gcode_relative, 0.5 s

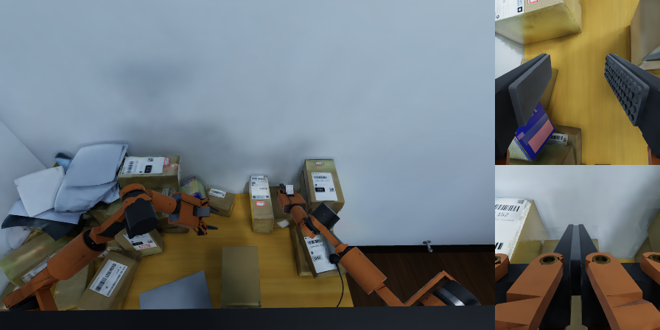R 646 -155 134, 85 9 -51, 8 -100 -4, 0. L 444 104 231, 28 -43 -86, -95 0 -31, 48. Base. Camera 59 1 936, 66 -1 -75, -1 -100 0

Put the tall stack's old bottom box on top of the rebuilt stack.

T1 G91 G1 X23.9 Y0.6 Z-13.1 A0.7 B-8.6 C1.2 S0.0
T2 G91 G1 X0.0 Y0.0 Z0.0 A0.0 B0.0 C0.0 S48.2
